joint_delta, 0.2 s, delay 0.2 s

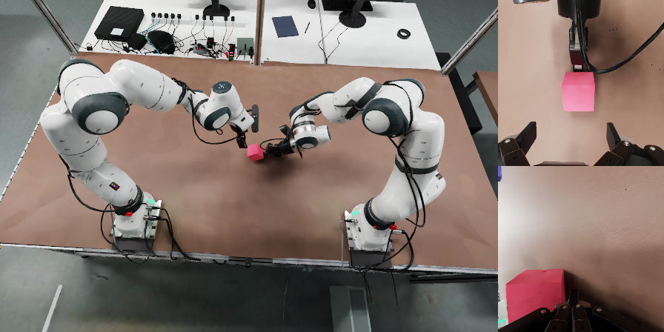R joints 33 31 15 -131 123 147 -75, 312 -44 17, 0 78 -63, 1 -63 -78, 0. L joints -32 10 -24 -134 -8 155 41, 314 51 148, 0 -25 -97, -100 -2 1, 87. Camera -315 26 1154, 44 0 -90, 5 -100 2

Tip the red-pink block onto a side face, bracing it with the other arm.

R483483494464480486498501 L516453488461453493544503
